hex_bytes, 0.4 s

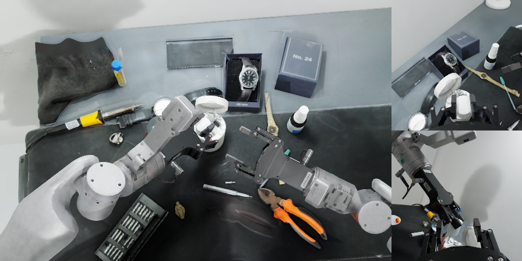R 82 883 255, -89 -15 42, 44 -41 80, 49. L 13 909 304, 62 50 60, 70 0 -72, 20. Camera 1066, 0 95 31, 100 0 0

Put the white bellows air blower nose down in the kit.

8027FE8038008008004BB6A37FB98C800800800CCC
